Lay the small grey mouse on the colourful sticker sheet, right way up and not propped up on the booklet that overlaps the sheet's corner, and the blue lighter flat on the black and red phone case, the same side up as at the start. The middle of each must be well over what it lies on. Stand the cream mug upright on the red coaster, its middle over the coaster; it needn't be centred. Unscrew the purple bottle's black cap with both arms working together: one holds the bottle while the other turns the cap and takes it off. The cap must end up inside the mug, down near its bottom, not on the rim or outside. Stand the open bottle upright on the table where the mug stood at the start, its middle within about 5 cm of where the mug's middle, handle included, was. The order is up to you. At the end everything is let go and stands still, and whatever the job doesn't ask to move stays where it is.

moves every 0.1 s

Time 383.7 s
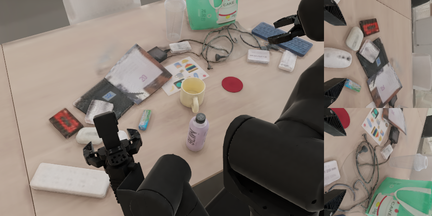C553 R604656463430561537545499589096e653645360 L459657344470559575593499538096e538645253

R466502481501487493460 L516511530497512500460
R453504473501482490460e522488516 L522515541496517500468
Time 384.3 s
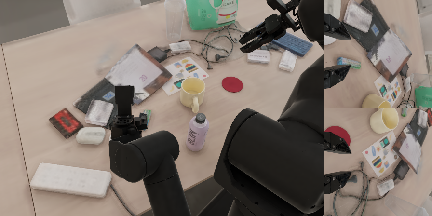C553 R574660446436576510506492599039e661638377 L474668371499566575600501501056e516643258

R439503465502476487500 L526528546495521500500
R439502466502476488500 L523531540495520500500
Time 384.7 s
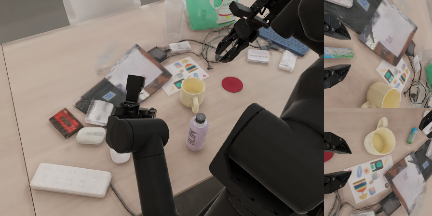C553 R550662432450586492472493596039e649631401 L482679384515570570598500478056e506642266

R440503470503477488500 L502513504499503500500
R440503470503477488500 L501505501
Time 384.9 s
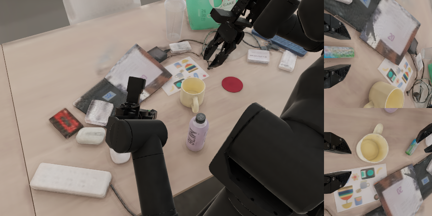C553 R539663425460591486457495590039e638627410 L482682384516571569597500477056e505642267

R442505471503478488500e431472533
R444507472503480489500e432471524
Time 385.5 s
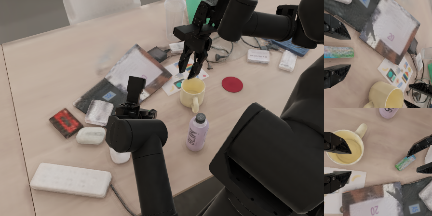C553 R519668415476595480436500577039e614619418 L482682385516571569597500477056e505642267

Re500495504
hold
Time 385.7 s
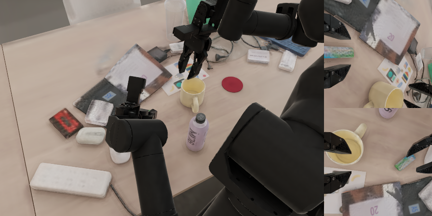C553 R519668415476595480436500577039e614618418 L482682385516571569597500477056e505642267

hold
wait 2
R501509500 L500507500
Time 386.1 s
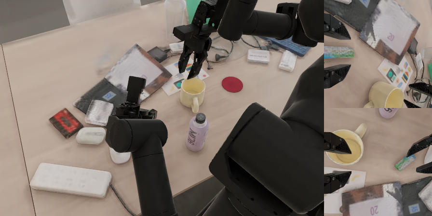C553 R519668416476595480436500577039e614619418 L482682385516571569597500477056e505642267

R501518500 L500515500
R502529499 L500522499
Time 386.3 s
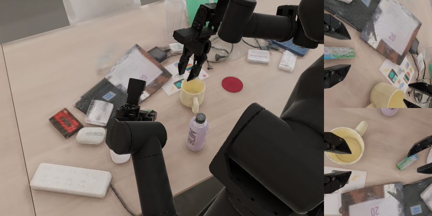C553 R519672416476595481436499576039e615620417 L482685385516570569597501476056e506642266

R501532499 L501525499
R501526498 L501521499
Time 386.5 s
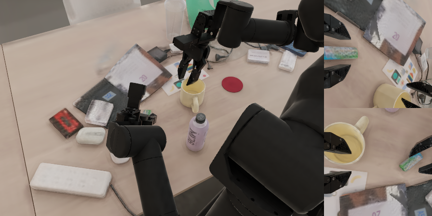C553 R519678416476595481436499576039e616622415 L482689385516571569597501476056e507643266

R501519498 L501517499
R500509499500501500461 L500509499500500500460
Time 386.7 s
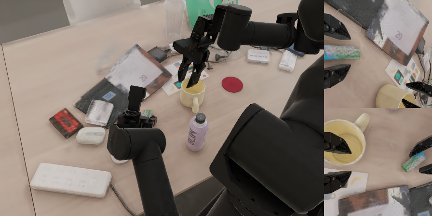C553 R520681416476595481436500577034e616624415 L482692385517571569597500476052e508643266

R500504498500501500461 L500504499500500499460
R499501499500500500472 L500501500500500500460
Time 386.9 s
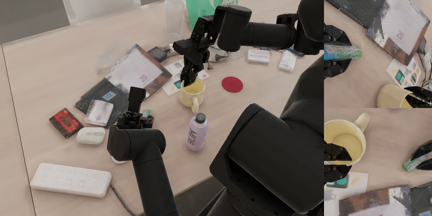C553 R520682416476595481436500577008e616624414 L482693384517571569597500476028e508643266

R499501498499499500491 L500500500500500500471
R501492499499499500494 L500491500500499500473
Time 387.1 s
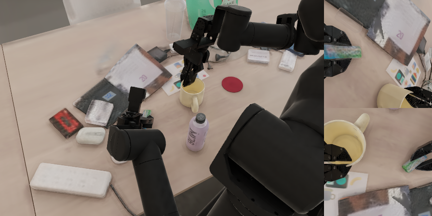C553 R520682415477595480436500577007e616624415 L482692384517571569597500476027e508643266

R502484500500499500494 L500482500500499500473
R517478508500496501494 L492461501501495500473
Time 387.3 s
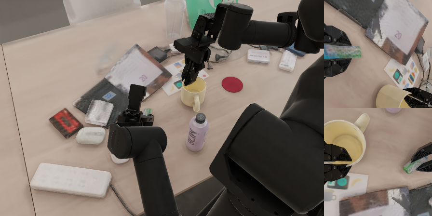C553 R521679415477595479434501575007e618622416 L482688384516571568598499478027e507643266

R530477516501494501494 L485447500501490500490
R543486524501494500494e546481514 L461455501502487501490
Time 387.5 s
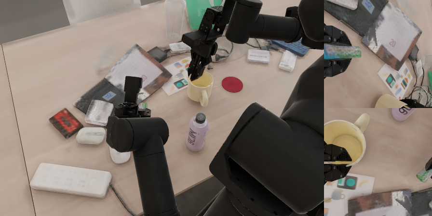C553 R529675418478595478431500572007e625620418 L478679384511571570599499486027e506642268

R546494522500492500494e549481510 L441471500501485501490
R550498524500492500494 L427488497500483500490
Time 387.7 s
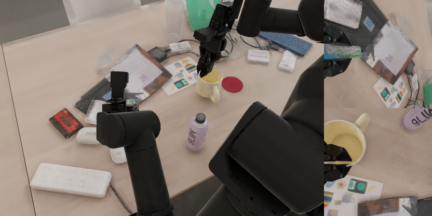C553 R538674422480595477426501568007e635616420 L465675383503571570600500497027e503642272

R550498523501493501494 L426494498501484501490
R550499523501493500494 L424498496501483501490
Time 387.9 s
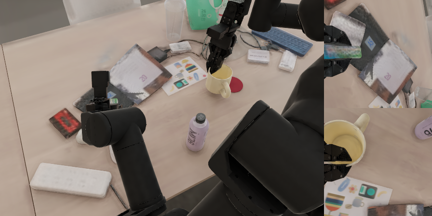C553 R548674426480595476423500563007e644612420 L450674383494571570600500508027e500641276

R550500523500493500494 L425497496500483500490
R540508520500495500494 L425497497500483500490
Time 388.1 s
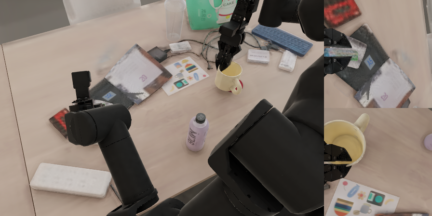C553 R557675430481595475419500559007e652608419 L435674382486571569598500519011e497639280

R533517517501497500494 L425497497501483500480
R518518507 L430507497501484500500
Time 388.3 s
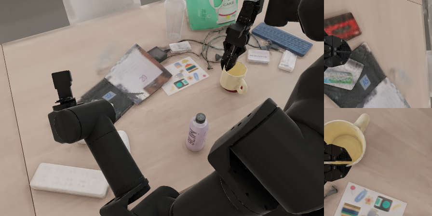C553 R562679432482595475418499557007e656606418 L421675382478571567595501531000e494637286

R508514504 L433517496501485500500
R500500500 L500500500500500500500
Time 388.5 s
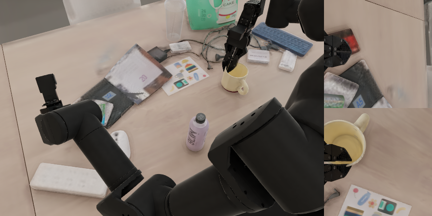C553 R564681433482595475418500558007e657606418 L411677381473571566593500537000e492636290

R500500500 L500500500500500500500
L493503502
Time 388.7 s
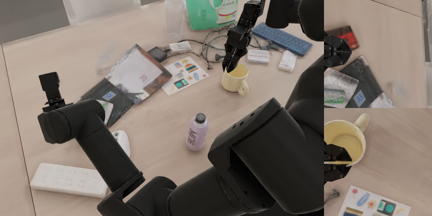C553 R564681433482595475418500557007e657606418 L412677381473570566593501537000e492636290

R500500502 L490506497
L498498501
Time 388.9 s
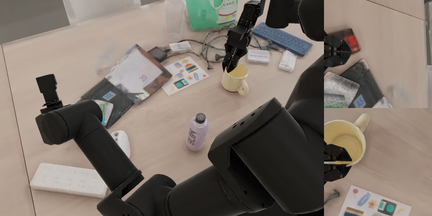C553 R564681433482595475418500558007e657606418 L411678381473571565593501538000e492636291

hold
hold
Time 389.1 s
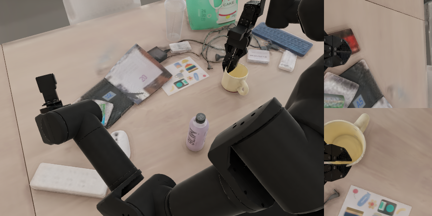C553 R564681433482595475418500557007e657606418 L411677381473571565593501538000e492636291

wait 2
R499499501500500500532 L509496501500503500540
R499499501500500500532 L518492503500506500540
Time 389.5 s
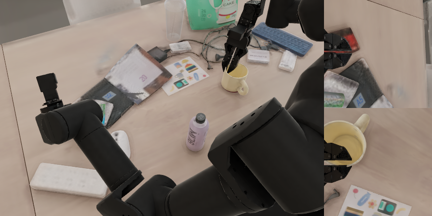C553 R564681433482595475418500557019e657606418 L413676382474570566593501536015e492636290

R499487500500500500527 L534489505500512500540
R500476499500500500510 L546488507500515500530
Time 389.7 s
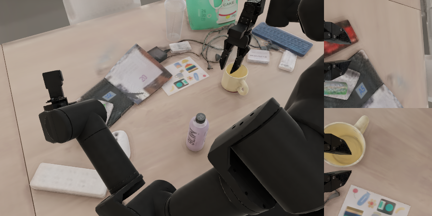C553 R564678433482595475418500558036e657605418 L420673383480570569596501527041e492636287

R499457501 L551494507500516500519
R499446502 L553500508500517499510
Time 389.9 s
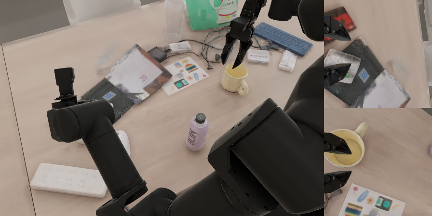C553 R564669433483595474418501558037e658603419 L430672384488570571599500516053e493637283

R498452503 L542505505499514499500
R498463502 L531506504499510500500
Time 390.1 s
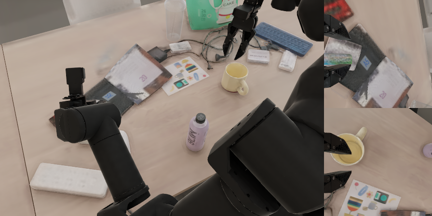C553 R564660433482595475418500558037e658600420 L437673385495570571600500507054e494637280

R500482500 L516504502500505500500
R499493501 L507502500
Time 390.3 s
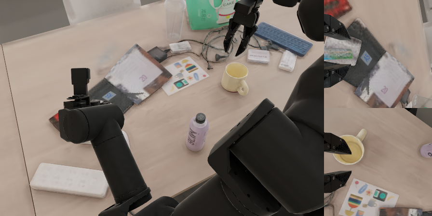C553 R564657433482595475418499558037e658599420 L440674386497570571600500505054e494638280

hold
hold
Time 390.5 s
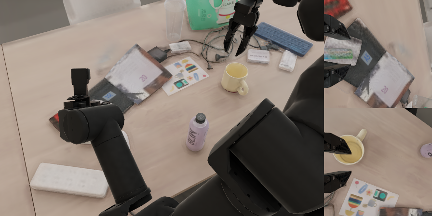C553 R564657433482595475418499558037e658599420 L440674386497570571600500505054e495638279

hold
L502508500
L501516500
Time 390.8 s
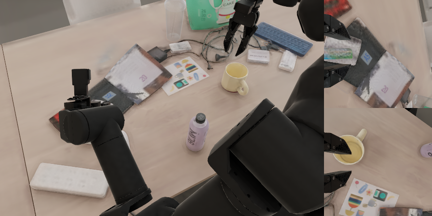C553 R564657433482595475418499558037e658599420 L440675386497570572600500504054e495638279

L501525499
L501528499
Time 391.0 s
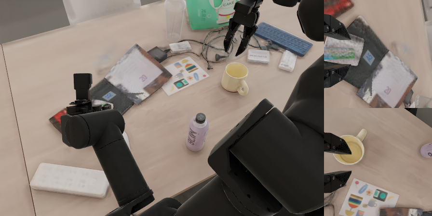C553 R564657433482595475418499558037e658599420 L440680386497570572600500504054e497639279

L501523499
L500518499
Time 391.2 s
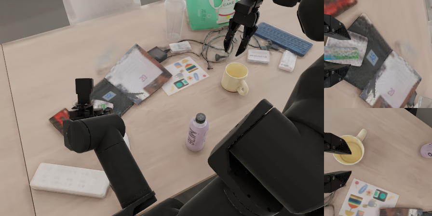C553 R564657433482595475418499558037e658599420 L440684386497570572600500504054e498640279

L500509500499500500460
L501506500499500500460
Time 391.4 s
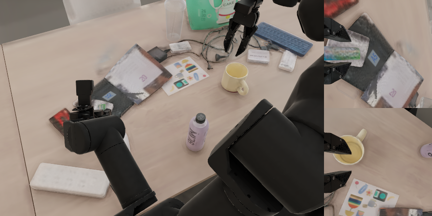C553 R564657433482595475418500558037e658599420 L440685386497570571600500504046e498640279

L501502500500500500460
L500501500500500500472
